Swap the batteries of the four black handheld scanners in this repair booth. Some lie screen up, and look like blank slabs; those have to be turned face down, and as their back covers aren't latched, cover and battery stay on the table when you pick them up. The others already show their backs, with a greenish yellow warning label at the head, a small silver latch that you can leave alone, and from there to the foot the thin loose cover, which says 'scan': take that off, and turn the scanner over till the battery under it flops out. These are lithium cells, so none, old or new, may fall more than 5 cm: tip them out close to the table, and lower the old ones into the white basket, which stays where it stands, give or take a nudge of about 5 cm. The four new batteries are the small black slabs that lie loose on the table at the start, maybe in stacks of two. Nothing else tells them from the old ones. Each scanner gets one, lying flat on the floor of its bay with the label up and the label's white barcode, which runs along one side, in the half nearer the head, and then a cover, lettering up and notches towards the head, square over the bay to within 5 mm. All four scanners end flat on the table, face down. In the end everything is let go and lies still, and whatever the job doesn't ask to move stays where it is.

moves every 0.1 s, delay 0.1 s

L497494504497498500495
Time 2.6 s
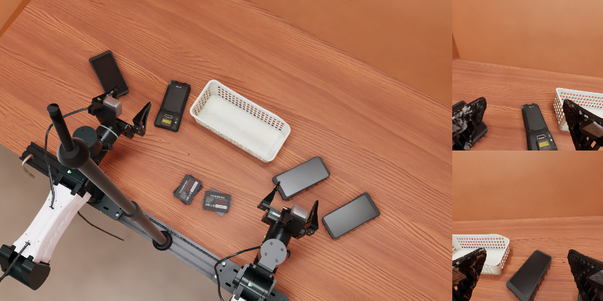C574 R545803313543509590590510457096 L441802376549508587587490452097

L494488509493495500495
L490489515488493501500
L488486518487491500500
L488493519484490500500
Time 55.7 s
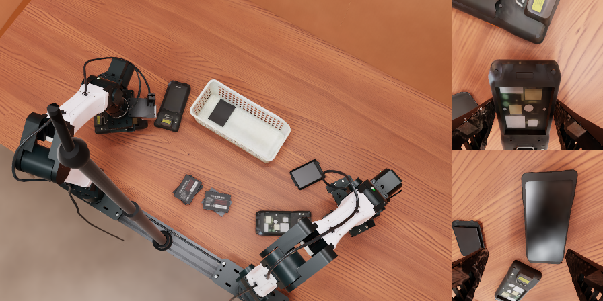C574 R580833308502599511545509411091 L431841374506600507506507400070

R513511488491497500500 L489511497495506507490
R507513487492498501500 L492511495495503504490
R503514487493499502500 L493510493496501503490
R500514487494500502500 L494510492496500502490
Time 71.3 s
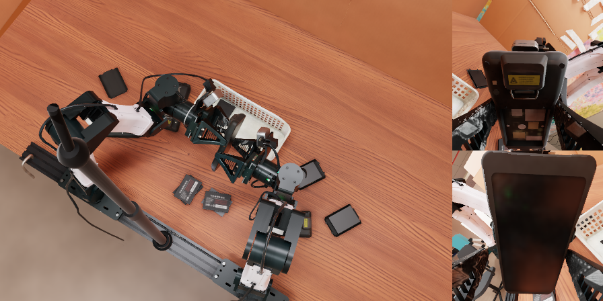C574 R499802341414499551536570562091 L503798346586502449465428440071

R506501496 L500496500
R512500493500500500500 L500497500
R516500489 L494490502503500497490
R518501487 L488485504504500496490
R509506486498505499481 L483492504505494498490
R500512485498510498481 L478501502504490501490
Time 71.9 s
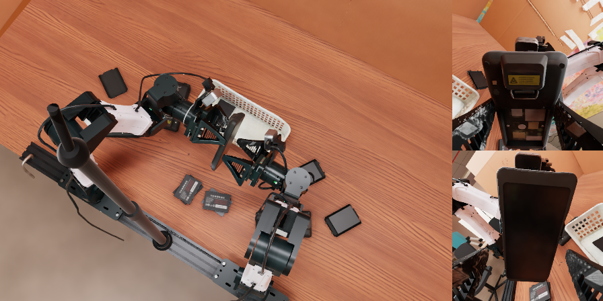C574 R504801339415499552538568563086 L502797346586502450465429438071

R495516485501516491491 L476513501505485504490
R497522490502520487500 L476517505507480507490
R498524496503520480500 L476519507510479509490
R500526500502518476500 L476518509514479509490
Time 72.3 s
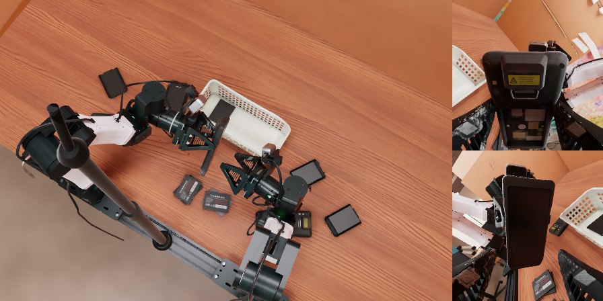C574 R502806333422507562547571553072 L494803345592511462482426435071

R500524498501514472500 L476518511516482511490
R500521495501510470500 L476520511516483514490
R501516496502506469500 L479511514519486513490
R503511501503502468500 L482503517521489513490
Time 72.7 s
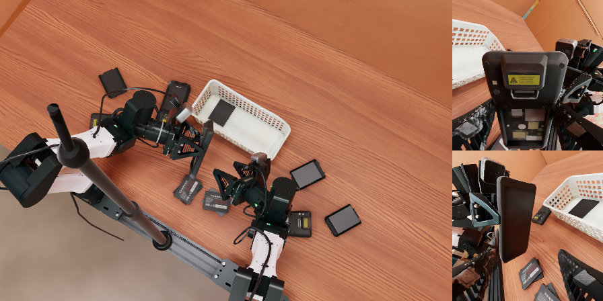C574 R499814330433528569568561541072 L485811345593531480508431428071

R504508504503499469500 L483504516521492514490
R504508504502497470500 L484502517521495515490
R503513501499494471500 L485500516521498515490
R502517500496492472500 L485501514520500515490
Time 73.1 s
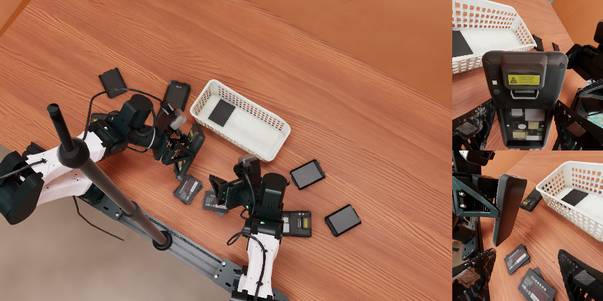C574 R498818328441549564580543541072 L476819345584554492528445422071

R502516500497490473500 L486505513518502516490
R502516500496489474500 L486508512516504518490
R502516499496488475500 L487508510515507519490
R501514499496486476500 L487508510514508519490
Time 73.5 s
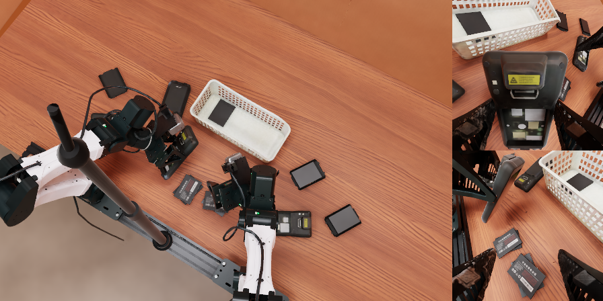C574 R497823326449567553584526548072 L469826346568573498538462415071

R501514498496485477500 L487507510513510518490
R501514498496484478500 L487507510513511517490
R501514497496484478500 L488507510512512517490
R501514497496483479500 L488507509511513517490
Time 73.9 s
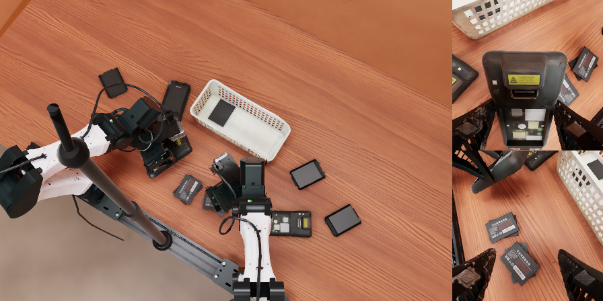C574 R495827324457580541579512560072 L462832346549587499535479409071

R501513497495482479500 L488507508510514517490
R501513497495482480500 L488508508509515517490
R501513497495481481500 L489508508508515517490
R501513496495481481500 L489508508507516517490
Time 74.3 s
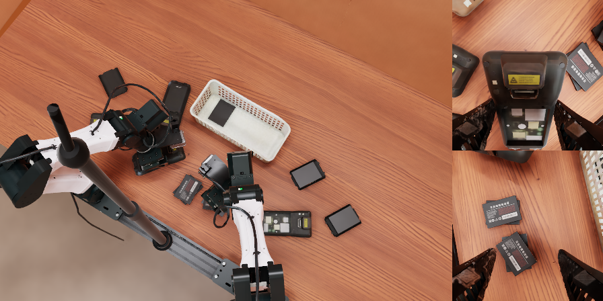C574 R494831322467590528567502574072 L456837346528596499524491403071

R501513496495480481500 L490506507507515516490
R501512496495480482500 L491506507506515514490
R502512496495479482500 L493504507505513512490
R502512496494479482500 L494503507504511510490
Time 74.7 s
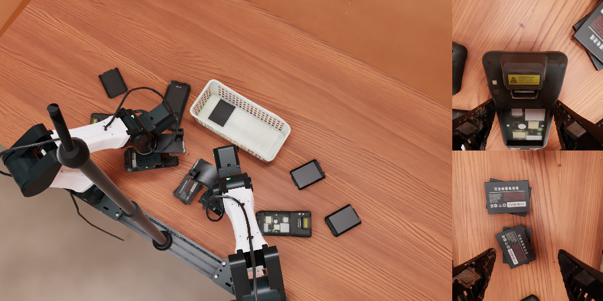C574 R493834320478596516551497586072 L451842346510599499509498400071

R502512496494479483500 L494505503503508508490
R502512496494480484500 L492508500501505507490
R503509497496485488500 L493507499500503505490
R503508498497487490500 L493508498499501504490
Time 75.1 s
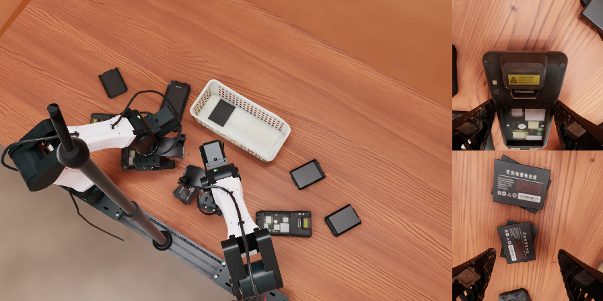C574 R492837319490599507531497595072 L449844346502600501501501400071

R503509497496488490500 L494510497
R503511494495491492500 L495509497
R504512493496494494500 L495507497
R505511492496497495500 L496506498
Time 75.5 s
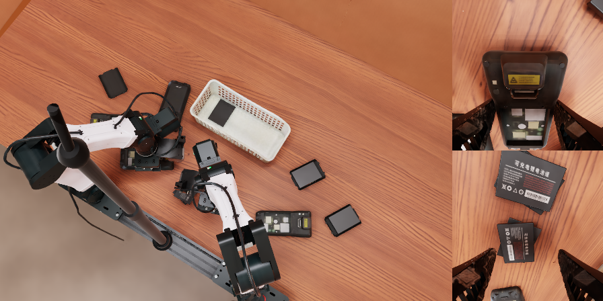C574 R492839318496600504521497598072 L448846346501600500500500400071

R505512489495498496500 L497506498
R506514487494499496500 L496506498
R506513487495499496500 L496504498
R505515487495499496500 L496504498
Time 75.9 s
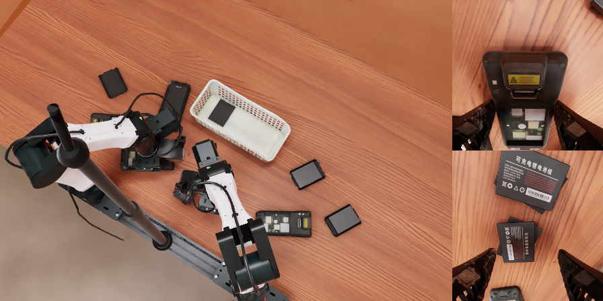C574 R493840318497600503520498598072 L449847346501600501500501400071

R505516488495499497500 L496503498
R505514489495499497500 L496503498
R505512489495499497500 L497502498
R504511490496499497500 L498502499
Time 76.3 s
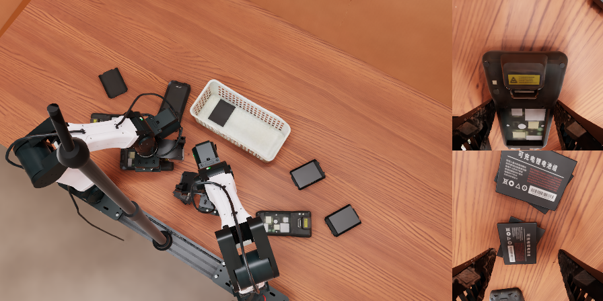C574 R493841317498600502520498598072 L448847346500600500500500400071

R505511490496499497500 L498501499
R505511490496499497500
R504508491496499498500
R502504496
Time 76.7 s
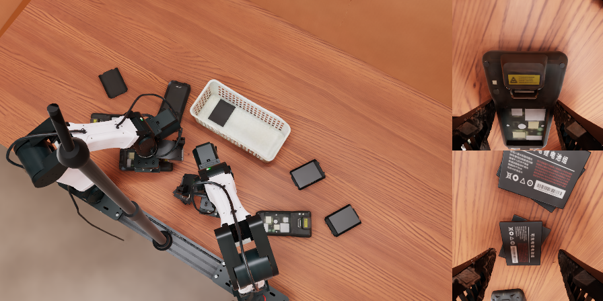C574 R494843316499600500519500598072 L448848346499600500500500400071

R500502498
R500501498
hold
hold
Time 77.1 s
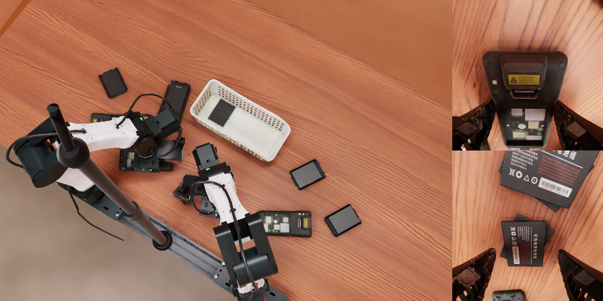C574 R494844315500600499519501598072 L448848346499600500500500400071

hold
L500500500500500500514
L500500500500500500512
L500500500500500500510
hold
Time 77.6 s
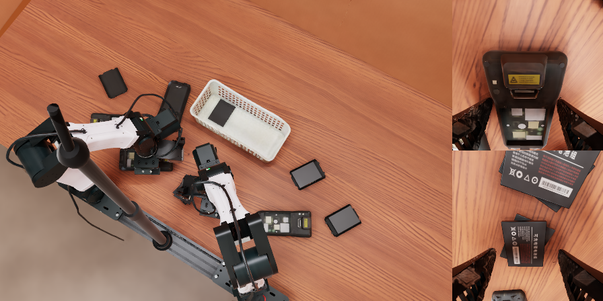C574 R494844315500600499518501598072 L448848346499600500500500400082

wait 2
R500503499
R500506499500499500500
R500508498
R499506501
